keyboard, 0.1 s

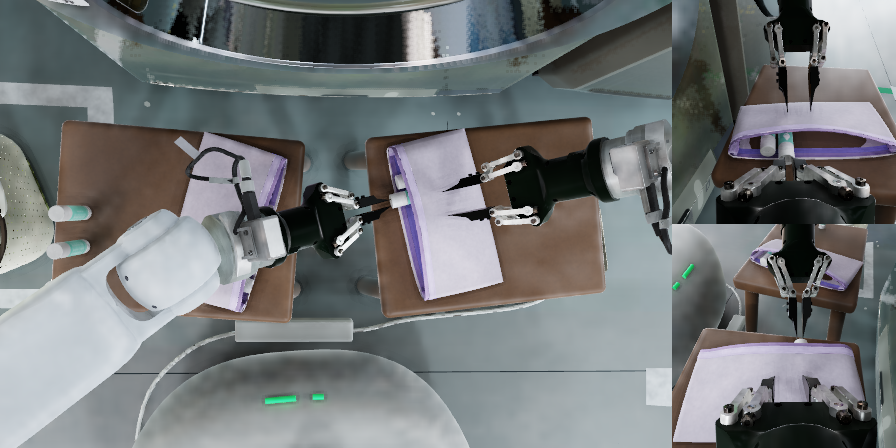R 194 668 8, -68 71 -18, -25 0 97, 30. L 109 689 4, 81 55 20, 24 0 -97, 7. Camera 956, 6 100 -3, 100 -6 0

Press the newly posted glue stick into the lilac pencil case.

R> x1 L> d3 w1 x1
